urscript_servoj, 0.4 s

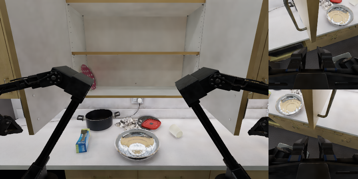R joints -99 -34 46 -137 -103 63, 119 -410 373, 72 23 -66, 31 -95 0, 26. L joints 101 -32 45 135 -103 -60, 118 422 375, 73 -22 -65, -30 -95 -1, 28. Camera -289 1 627, 97 1 -25, 1 -100 0
servoj([-1.7311, -0.6005, 0.8070, -2.3895, -1.7907, 1.0920]) # right
rq_move(154) # right
servoj([1.7708, -0.5641, 0.7841, 2.3609, -1.7974, -1.0498]) # left
rq_move(146) # left

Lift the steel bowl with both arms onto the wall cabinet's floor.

servoj([-1.6752, -0.7823, 0.9502, -2.4935, -1.7760, 1.0825]) # right
rq_move(127) # right
servoj([1.7253, -0.7379, 0.9330, 2.4703, -1.7845, -1.0269]) # left
rq_move(124) # left
